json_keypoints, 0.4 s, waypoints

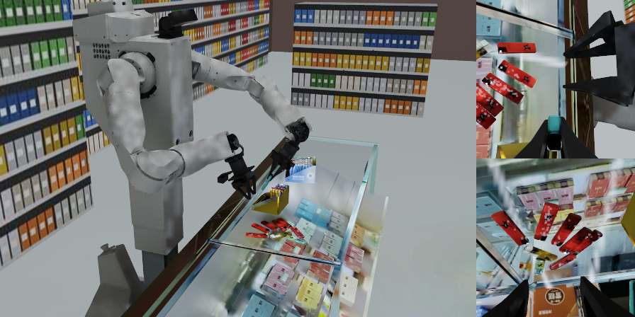R 433 -60 136, 42 0 -91, 13 99 6, 45. L 489 8 185, -40 -56 -72, -88 0 48, 10. Camera 962 -1655 891, -32 88 -34, 94 34 0
{"right": {"points": [383.1, -60.1, 244.7, 429.2, -91.6, 133.7, 437.7, -27.7, 137.9]}, "left": {"points": [537.2, 75.0, 271.9, 475.9, 7.9, 192.1, 502.0, 7.8, 177.7]}}

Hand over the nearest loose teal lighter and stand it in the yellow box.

{"right": {"points": [443.7, -122.4, 211.6, 458.7, -152.6, 91.9, 450.6, -88.0, 92.4]}, "left": {"points": [455.8, 144.2, 268.8, 447.7, 64.5, 178.9, 465.7, 71.3, 173.5]}}
